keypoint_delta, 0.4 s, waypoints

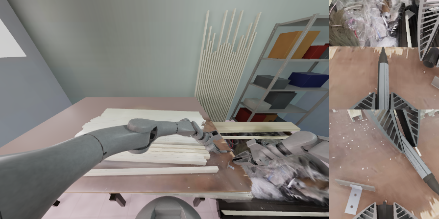R 476 628 335, -44 87 22, 46 0 89, 16. L 398 627 407, 71 70 3, 2 2 -100, 14. Base. Camera 652, 0 54 84, 100 0 0

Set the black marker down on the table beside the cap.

R498501503505500514491500486 L500503500498501514498502486 B500500500
